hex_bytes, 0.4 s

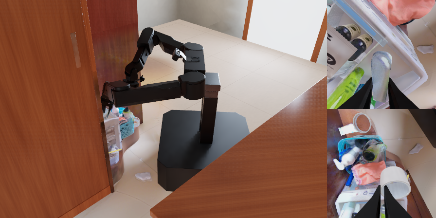R -222 997 1637, -10 99 -9, 63 0 -77, 5. L -358 1039 1485, -20 98 -9, 98 19 -9, 24. Base. Camera 1344, 0 56 83, 100 0 0

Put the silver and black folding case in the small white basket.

800800800800800800FFF7C297A6DD82187594FFFF800800800
